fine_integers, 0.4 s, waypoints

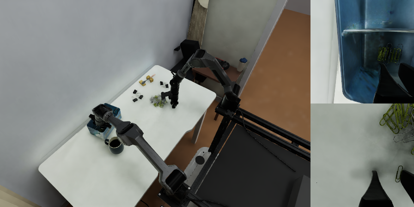R 337 -233 13, -3 3 -100, 64 -77 -5, 42. L 585 228 75, 28 -4 -96, -94 -21 -27, 25. Camera -98 575 1120, 38 -51 -77, -80 -60 0
33716,-23318,1336,-29132,-10572,235,4172,58501,22836,7513,-23059,18724,-3647,2463

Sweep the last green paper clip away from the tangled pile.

28822,-19281,1262,-28482,-12685,755,4176,57610,22592,12011,-23136,18932,-3310,2614
